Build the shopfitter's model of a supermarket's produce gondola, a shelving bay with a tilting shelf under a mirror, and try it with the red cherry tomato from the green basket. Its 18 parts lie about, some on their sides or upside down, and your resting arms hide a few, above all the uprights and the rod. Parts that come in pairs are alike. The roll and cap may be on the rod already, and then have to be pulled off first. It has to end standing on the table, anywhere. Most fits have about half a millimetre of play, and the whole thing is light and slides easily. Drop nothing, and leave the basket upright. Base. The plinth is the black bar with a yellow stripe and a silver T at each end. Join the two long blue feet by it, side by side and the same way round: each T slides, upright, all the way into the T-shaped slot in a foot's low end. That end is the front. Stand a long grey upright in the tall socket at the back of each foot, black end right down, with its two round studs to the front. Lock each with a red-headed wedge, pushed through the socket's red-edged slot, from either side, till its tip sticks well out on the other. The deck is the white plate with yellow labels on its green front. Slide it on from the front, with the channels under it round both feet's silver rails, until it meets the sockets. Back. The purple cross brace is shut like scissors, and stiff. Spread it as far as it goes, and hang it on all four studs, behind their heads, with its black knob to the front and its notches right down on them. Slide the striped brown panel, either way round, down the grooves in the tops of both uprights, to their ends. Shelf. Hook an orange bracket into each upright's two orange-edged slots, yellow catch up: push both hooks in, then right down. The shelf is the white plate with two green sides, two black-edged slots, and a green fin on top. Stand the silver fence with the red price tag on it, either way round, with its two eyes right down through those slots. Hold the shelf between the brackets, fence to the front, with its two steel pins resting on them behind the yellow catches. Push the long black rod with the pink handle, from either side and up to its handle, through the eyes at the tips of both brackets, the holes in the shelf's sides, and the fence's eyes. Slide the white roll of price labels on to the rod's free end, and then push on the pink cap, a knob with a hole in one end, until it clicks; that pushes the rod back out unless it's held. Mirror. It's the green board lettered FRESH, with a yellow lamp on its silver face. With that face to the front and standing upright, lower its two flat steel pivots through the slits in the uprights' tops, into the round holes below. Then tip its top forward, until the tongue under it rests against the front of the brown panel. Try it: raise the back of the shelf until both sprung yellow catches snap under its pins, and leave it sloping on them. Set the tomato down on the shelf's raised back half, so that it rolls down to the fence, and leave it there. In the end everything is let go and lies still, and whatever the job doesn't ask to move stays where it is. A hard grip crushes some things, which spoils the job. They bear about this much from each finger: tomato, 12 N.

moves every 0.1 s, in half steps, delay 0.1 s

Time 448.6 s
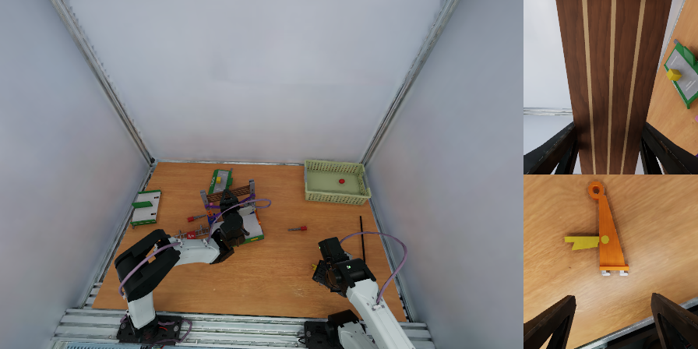C550 R558703300510598517587500450065 L465673371472501596501600499049

L495488498
L496488497
L495488498
L495488498
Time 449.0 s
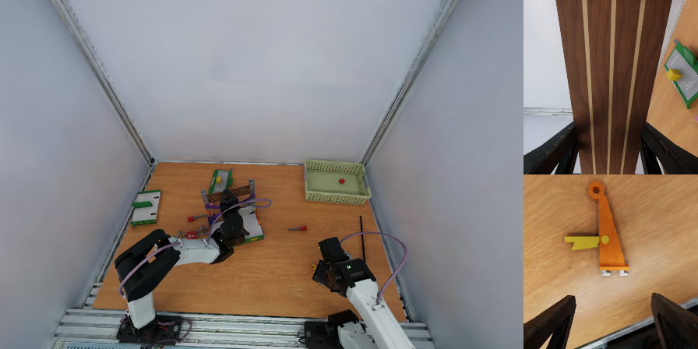C550 R558703300510598517587500450065 L465673371472501596501600499049

L496488497
L496490497
L497492499
L497494499
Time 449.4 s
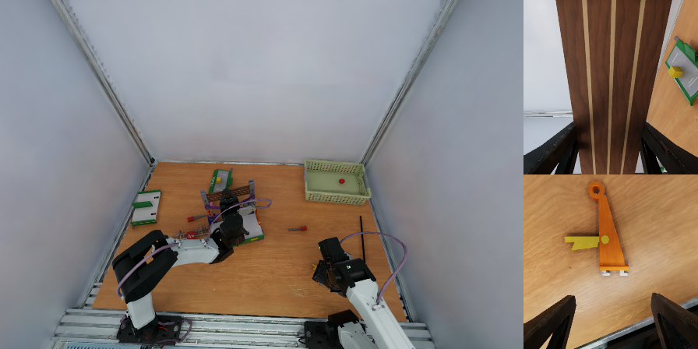C550 R558703300510598517587500450065 L464672371472501596498600498049

L497496499
L497496499
L497496499
L497496499
L497496499
hold
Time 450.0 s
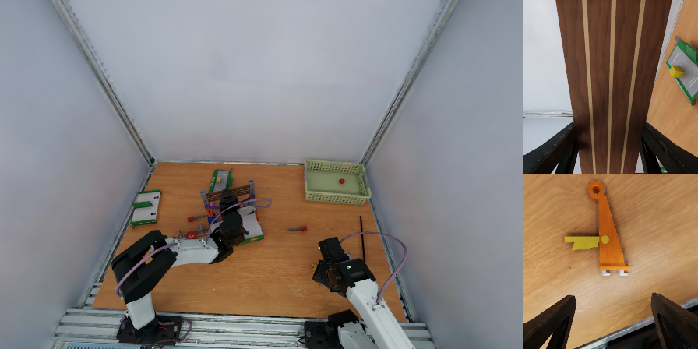C550 R558703300510598517587500450065 L464671371472501596498600498049

hold
L500506500
L500506500
L500508500
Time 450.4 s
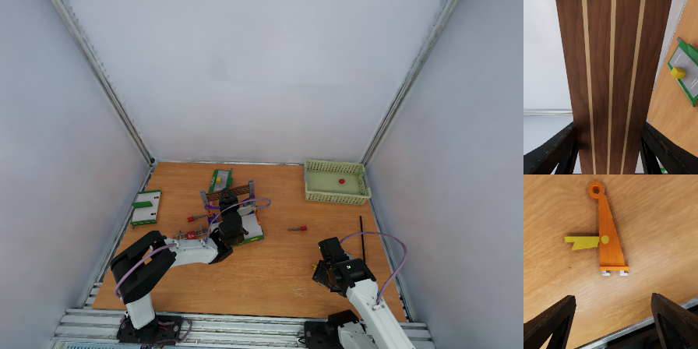C550 R558703300510598517587500450065 L464671371472501596499600499049

L500512500502500499490
L502514499
L502516499
L504520500500500500490
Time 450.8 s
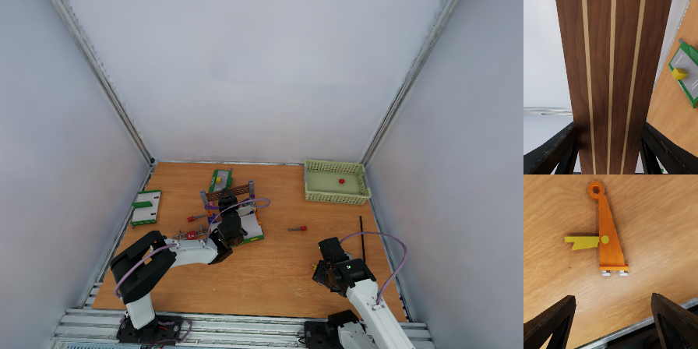C550 R558703300510598517587500450065 L464670370472499596502600501049

L504524500
L505524502
L504522500
L504522500
